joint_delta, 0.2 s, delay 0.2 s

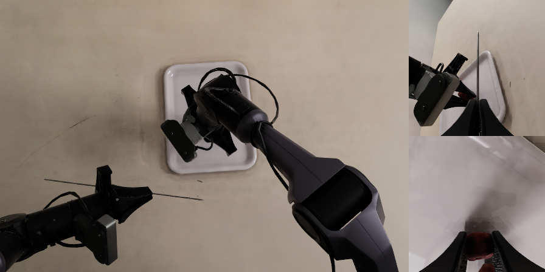R joints 32 133 -103 2 58 -89, 374 9 24, 9 8 -99, 80 59 12, 21. L joints 0 80 -13 81 -59 29, 210 118 134, 37 -84 -39, -63 8 -77, 2. Camera 92 8 883, 29 0 -96, 1 -100 0

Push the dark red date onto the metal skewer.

R439356668709524476496 L500500500500500500498
